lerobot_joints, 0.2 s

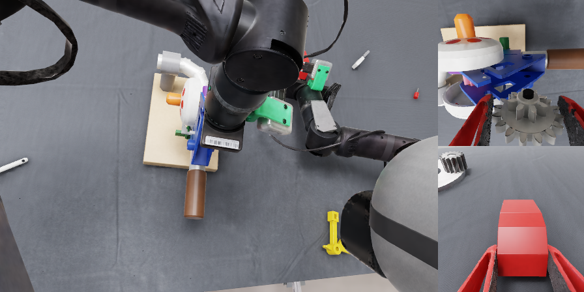R joints 1 149 -86 -109 -76 103, 570 -226 22, 91 -17 -38, -18 -98 0, 36. L joints -51 158 -51 -2 86 -5, 335 79 253, 7 -4 -100, -98 19 -8, 52. Camera 153 198 700, 31 -25 -92, -10 -97 24
{"right_j1.pos": 0.8, "right_j2.pos": 149.2, "right_j3.pos": -85.8, "right_j4.pos": -109.4, "right_j5.pos": -75.5, "right_j6.pos": 103.0, "right_grip.pos": 39, "left_j1.pos": -50.7, "left_j2.pos": 158.3, "left_j3.pos": -51.5, "left_j4.pos": -2.2, "left_j5.pos": 85.9, "left_j6.pos": -5.3, "left_grip.pos": 57}

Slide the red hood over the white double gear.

{"right_j1.pos": 0.8, "right_j2.pos": 149.2, "right_j3.pos": -85.8, "right_j4.pos": -109.4, "right_j5.pos": -75.5, "right_j6.pos": 103.0, "right_grip.pos": 0, "left_j1.pos": -50.4, "left_j2.pos": 158.7, "left_j3.pos": -52.3, "left_j4.pos": -1.9, "left_j5.pos": 86.5, "left_j6.pos": -5.7, "left_grip.pos": 13}
